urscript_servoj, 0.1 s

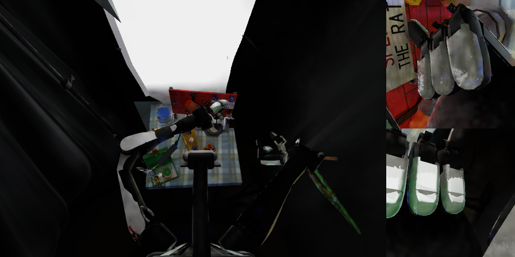R joints -104 -36 69 -35 73 -163, 410 -337 145, 93 -5 -37, 22 -72 66, 59, tips 47 121 71, 59 41 84, 27 85 -5, 45 78 -12, 57 81 -32. L joints -5 -101 78 14 72 -133, 536 -129 247, 96 -27 0, 0 1 -100, 39, tips 36 -106 74, 40 -43 81, 18 -76 6, 34 -76 -8, 48 -75 -21. Camera -30 3 1076, 47 2 -88, 1 -100 -1
servoj([-1.8164, -0.6230, 1.2102, -0.6113, 1.2788, -2.8368]) # right
rq_move(96) # right
set_thumb([0.047, 0.121, 0.071]) # right
set_index([0.059, 0.041, 0.084]) # right
set_middle([0.027, 0.085, -0.005]) # right
set_ring([0.045, 0.078, -0.012]) # right
set_little([0.057, 0.081, -0.032]) # right
servoj([-0.0845, -1.7677, 1.3648, 0.2513, 1.2589, -2.3273]) # left
rq_move(150) # left
set_thumb([0.036, -0.106, 0.074]) # left
set_index([0.040, -0.043, 0.081]) # left
set_middle([0.018, -0.076, 0.006]) # left
set_ring([0.034, -0.076, -0.008]) # left
set_little([0.048, -0.075, -0.021]) # left

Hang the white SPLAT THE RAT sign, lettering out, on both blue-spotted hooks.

rq_move(87) # right
set_thumb([0.047, 0.120, 0.071]) # right
set_index([0.059, 0.042, 0.084]) # right
servoj([-0.0826, -1.7800, 1.4041, 0.2365, 1.2502, -2.3025]) # left
rq_move(254) # left
